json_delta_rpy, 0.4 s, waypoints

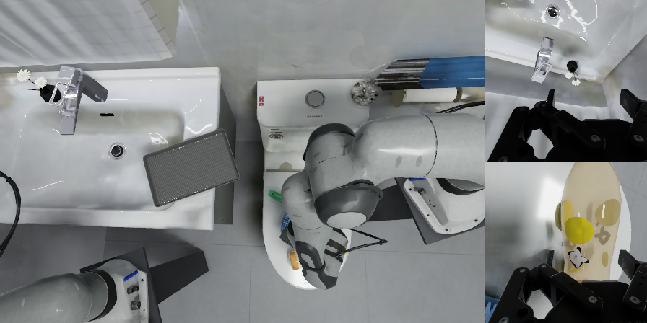R -141 -100 62, -39 -7 -92, -92 9 38, 87. L 352 531 821, 50 1 -86, 0 100 1, 87. Camera 10 -13 1290, 24 3 -97, -31 -94 -11

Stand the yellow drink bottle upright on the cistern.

{"right": {"position": {"x": 0.3, "y": 0.0, "z": 0.0}, "rotation": {"roll": 0.1, "pitch": 0.1, "yaw": 0.1}, "grip": 0.54}}
